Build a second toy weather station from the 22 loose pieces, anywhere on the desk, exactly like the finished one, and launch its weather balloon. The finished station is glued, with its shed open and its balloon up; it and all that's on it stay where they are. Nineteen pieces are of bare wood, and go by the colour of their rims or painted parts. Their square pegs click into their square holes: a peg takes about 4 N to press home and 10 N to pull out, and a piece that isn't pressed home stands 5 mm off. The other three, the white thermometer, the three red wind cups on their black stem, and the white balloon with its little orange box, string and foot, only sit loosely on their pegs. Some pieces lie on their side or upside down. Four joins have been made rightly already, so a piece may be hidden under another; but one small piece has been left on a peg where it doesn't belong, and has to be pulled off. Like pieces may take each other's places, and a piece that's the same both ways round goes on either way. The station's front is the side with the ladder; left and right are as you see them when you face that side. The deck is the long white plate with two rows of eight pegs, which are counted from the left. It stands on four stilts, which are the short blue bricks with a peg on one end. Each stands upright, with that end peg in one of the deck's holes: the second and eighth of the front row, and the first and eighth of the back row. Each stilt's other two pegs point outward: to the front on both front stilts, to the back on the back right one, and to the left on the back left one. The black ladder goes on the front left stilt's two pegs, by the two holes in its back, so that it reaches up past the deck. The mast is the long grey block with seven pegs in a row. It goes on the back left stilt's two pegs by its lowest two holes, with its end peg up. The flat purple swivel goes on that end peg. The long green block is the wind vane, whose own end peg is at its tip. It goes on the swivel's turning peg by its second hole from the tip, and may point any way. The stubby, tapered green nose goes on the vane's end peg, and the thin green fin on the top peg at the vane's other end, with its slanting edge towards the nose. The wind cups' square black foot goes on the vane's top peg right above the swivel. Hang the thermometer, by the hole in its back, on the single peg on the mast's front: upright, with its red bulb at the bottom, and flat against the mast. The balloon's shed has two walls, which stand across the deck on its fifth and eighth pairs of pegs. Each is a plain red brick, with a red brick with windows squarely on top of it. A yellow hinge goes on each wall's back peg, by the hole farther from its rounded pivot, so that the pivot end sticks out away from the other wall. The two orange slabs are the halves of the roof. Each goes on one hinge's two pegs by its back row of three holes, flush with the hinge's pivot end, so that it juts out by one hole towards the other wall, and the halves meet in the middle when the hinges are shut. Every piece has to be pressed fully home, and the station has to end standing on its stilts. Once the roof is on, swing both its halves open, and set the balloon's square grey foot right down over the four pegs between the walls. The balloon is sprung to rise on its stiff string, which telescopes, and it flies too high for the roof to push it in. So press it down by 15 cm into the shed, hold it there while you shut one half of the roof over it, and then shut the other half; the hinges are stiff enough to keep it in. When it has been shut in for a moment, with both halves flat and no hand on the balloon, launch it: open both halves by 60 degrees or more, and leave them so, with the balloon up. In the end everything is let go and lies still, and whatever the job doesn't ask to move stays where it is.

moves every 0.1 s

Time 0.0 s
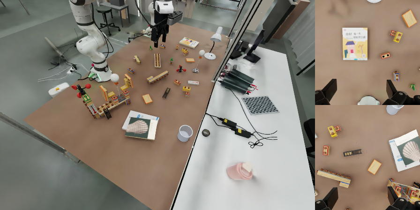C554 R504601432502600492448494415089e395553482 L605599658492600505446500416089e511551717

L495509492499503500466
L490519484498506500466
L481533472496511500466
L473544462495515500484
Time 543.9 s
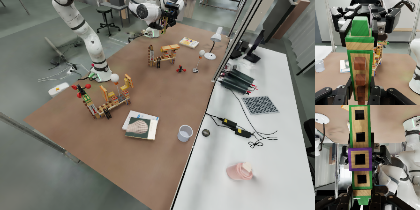C554 R518590539545528585411502546032e370551479 L514613530456526414411499545032e499557690

hold
hold
R500507500 L500507499
R501512499 L499512499
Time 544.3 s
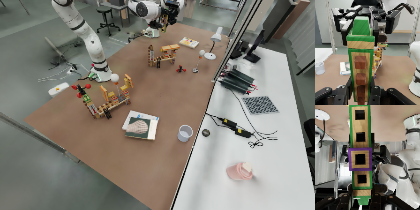C554 R518587539545526585411504546032e370551479 L515610531456524414411500545032e499557691

R501513499 L499513499
R501513499 L499513499
R501513499 L499513499
R501512499 L499512499
R501509500 L499515498
R501507500 L499518498
R501507500 L499518498
R501507500 L499518498
R501507500 L499518498
R501507500 L499518498
R501507500 L499518498
R501506500 L499516497
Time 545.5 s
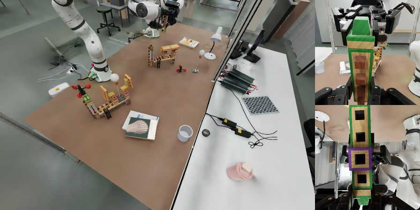C554 R518588539545527585411503546032e370551479 L514611531456525414411499545032e499557691

R501503500 L500514497
L500510497
R501497501 L500508497
R501496501 L500507498
R501496501 L500507498
R501496501 L500507498
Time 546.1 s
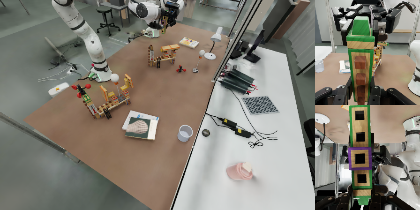C554 R518590538545528585412502547032e370551479 L514612531456525414411498545032e499557691

R501496501 L500507498
R501496501 L500507498
R501496501 L500507498
R501496501 L500507498
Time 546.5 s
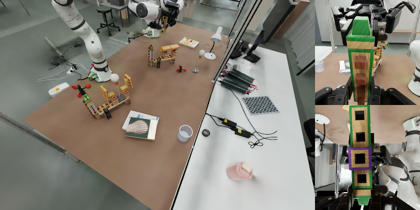C554 R518590538545529585412502547032e370551479 L514613530456525414411498545032e499557690

R501496501 L500506498
R501495501 L500506498
R501494501 L500505498
R500494501 L499505498
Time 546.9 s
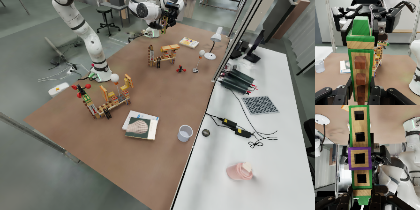C554 R518590538545529585411502546032e370551480 L515613530456525414411499545032e499557690

R500494501 L499505498
R499494501 L498505498
R499494501 L498505498
R499494501 L498505498
R499494501 L498504498
R499494501 L498504498
R499494501 L498504498
R500497501 L499506499
R500501500500500500490 L499507499
R500504500 L499509499
R500507500500500501490 L499510499
R500509500 L499510499
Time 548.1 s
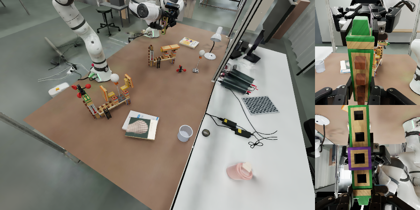C554 R518591538545529585411501546032e371551480 L515614530456525414411499545032e499557690

R500510499500500502490 L499510499
R499508500500500501514 L498507500
R498505500500500501514 L498505500
R498503500500500501514 L498503500
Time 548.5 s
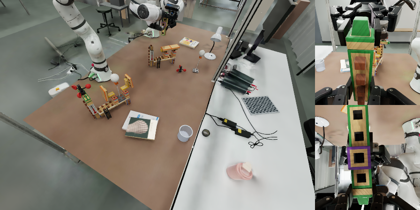C554 R519592539544530585411500546041e372551480 L515616530456526414411499545032e499558689

R498503499500500500508 L498502500
R499504498 L499498501
R499506497 L500494501
R499506497 L500493501
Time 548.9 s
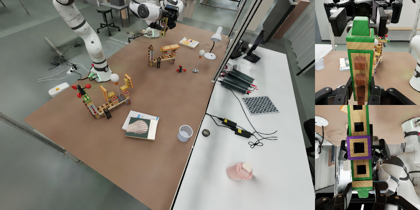C554 R519592539544530585411500546045e372551480 L514618530456527414411499545032e499558688

R499506497 L501493501
R499506497 L501493501
R499506497 L501493501
R499506497 L500493501
R499506497 L501493501
R499506497 L500493501
R499504497 L500493501
R499503498 L500493501
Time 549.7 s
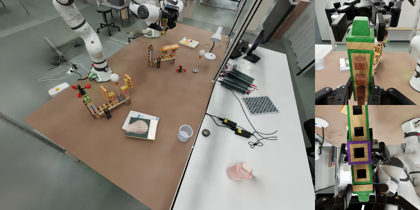C554 R518593538544530585411499546045e372551480 L514617530456527414411500545032e499558688

L500494502
L500494502
L500495502
L500495502
L501495502
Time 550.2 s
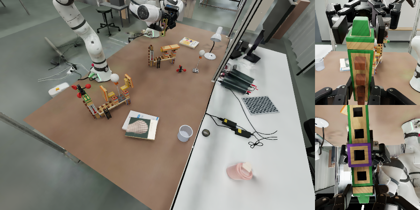C554 R518593538544530585411500546045e372551480 L515617530456526414411500545032e499558688

L500495502
L500496502
L500496502
R499498501 L500496503
R499498501 L500497503
R499498501 L500497503
R499498501 L499497503
R499498501 L499497503
R499498501 L499497503
R499498501 L499497503
R499498501 L499497503
L499497503
L499497503
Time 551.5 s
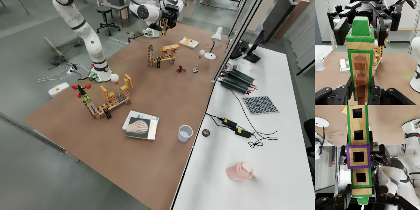C554 R518593538544530585411501546045e371551480 L515616529456526414411500545032e499558688

L499498503
L499500502
L499501502
L500502502
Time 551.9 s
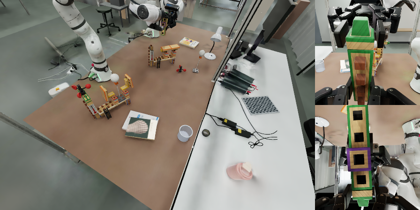C554 R518593538544530585411501546045e371551480 L515615530456525414411500545032e499558689

L500503502
R495498491 L505499513
R490494482 L511496523
R482487482497500500500 L519491540
R475481485494499499500 L524488555
R471473510489499497483 L528486569
